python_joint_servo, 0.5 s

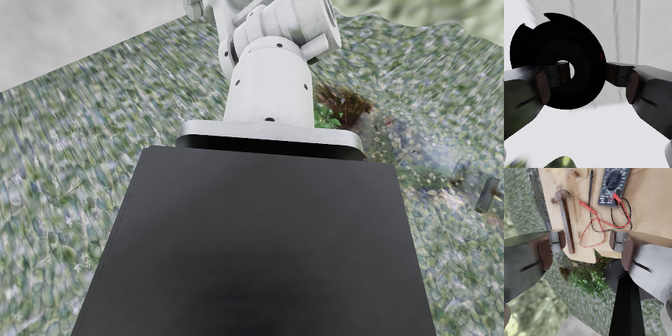R joints 66 58 99 92 -16 47 48, 519 -312 863, 35 30 -89, -68 -57 -46, 101. L joints 52 -29 57 -77 -28 132 101, -273 964 1288, -15 8 99, 85 -50 17, 61. Torso joints 27. Base. Head 95 62. Camera -4 64 1236, -4 47 -88, 100 9 0
right.servo_j([1.152, 1.019, 1.736, 1.608, -0.279, 0.813, 0.830])
right.gripper.move(0.101)
left.servo_j([0.911, -0.504, 0.998, -1.345, -0.488, 2.312, 1.768])
left.gripper.move(0.061)
torso.move(0.027)
base.move(0.000, 0.000, 0.000)
head.move(1.660, 1.083)

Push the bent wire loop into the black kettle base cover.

left.servo_j([0.978, -0.509, 0.967, -1.309, -0.468, 2.334, 1.800])
left.gripper.move(0.060)
head.move(1.659, 1.081)
